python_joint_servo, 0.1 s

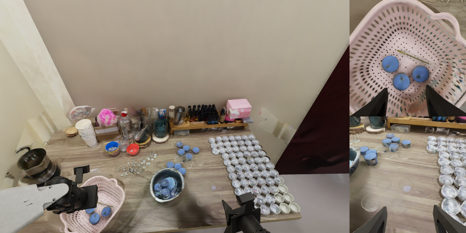R joints 25 -29 19 124 -21 -22 -16, 438 -134 104, 89 25 -38, 27 -96 1, 54. L joints 58 84 -89 -123 123 23 -52, 433 374 127, 33 6 -94, 17 -99 0, 45. Torso joints -310. Base. Camera 156 58 748, 76 1 -64, 0 -100 -2
right.servo_j([0.429, -0.498, 0.338, 2.158, -0.368, -0.376, -0.276])
right.gripper.move(0.054)
left.servo_j([1.005, 1.464, -1.550, -2.140, 2.151, 0.393, -0.906])
left.gripper.move(0.045)
torso.move(-0.310)
base.move(0.000, 0.000, 0.000)

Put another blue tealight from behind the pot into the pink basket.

right.gripper.move(0.056)
left.servo_j([1.007, 1.491, -1.546, -2.183, 2.140, 0.367, -0.916])
left.gripper.move(0.046)
base.move(0.000, 0.000, 0.002)
